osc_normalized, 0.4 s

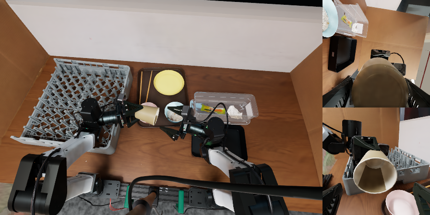R 270 -29 239, 26 97 2, 96 -25 -7, 91. L 292 83 232, 31 -95 -7, 15 -2 99, 63. Camera 4 -24 849, 46 3 -89, 8 -100 1

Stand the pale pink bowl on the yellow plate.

[0.103, 0.257, -0.118, -0.443, 0.090, -0.251, -0.71, -0.019, 0.188, -0.029, 0.286, -0.014, 0.076, -0.26]
